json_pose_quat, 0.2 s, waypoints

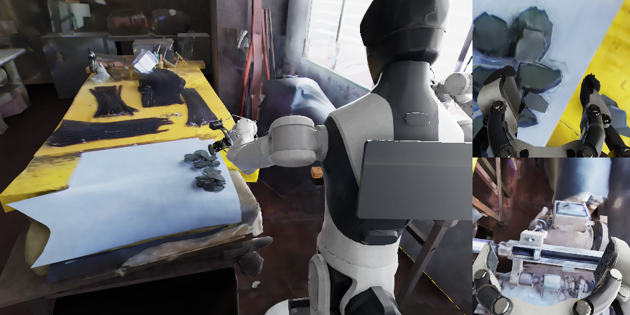R 458 -350 366, 78 22 -59, 27 -96 0, 120. L 638 475 62, 48 56 -67, 67 -73 -12, 71. Camera -663 422 780, 86 -3 -51, -4 -100 1
{"right": {"position": [0.458, -0.350, 0.366], "rotation": [0.061, -0.883, -0.119, -0.449], "gripper": 0.120}, "left": {"position": [0.638, 0.475, 0.062], "rotation": [0.200, -0.860, -0.310, -0.354], "gripper": 0.071}}

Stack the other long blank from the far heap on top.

{"left": {"position": [0.635, 0.487, 0.056], "rotation": [0.219, -0.845, -0.324, -0.366], "gripper": 0.072}}
